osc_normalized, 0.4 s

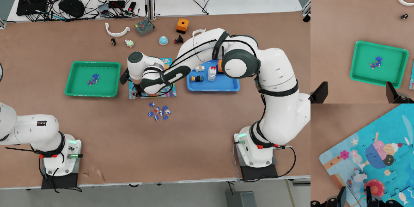R 316 87 26, 0 0 -100, 87 -49 0, 35. L 530 491 506, 0 4 -100, 10 -99 -4, 90. Camera -233 9 1076, 41 0 -91, -4 -100 -1

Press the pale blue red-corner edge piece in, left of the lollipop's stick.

[0.024, -0.002, -0.028, -0.006, -0.001, 0.419, 0.22, 0.000, 0.000, 0.000, 0.000, 0.000, 0.000, -1.00]
